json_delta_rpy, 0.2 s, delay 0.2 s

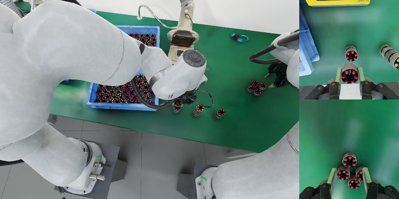R 552 -553 71, -1 0 -100, -96 -27 1, 55. L 314 -78 115, 1 -1 -100, 0 -100 1, 35. Camera -2 -3 831, 40 8 -91, 19 -98 0

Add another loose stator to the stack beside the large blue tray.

{"right": {"position": {"x": -0.2, "y": -0.1, "z": -0.5}, "rotation": {"roll": 0.0, "pitch": 0.1, "yaw": 0.0}}, "left": {"grip": 0.00}}
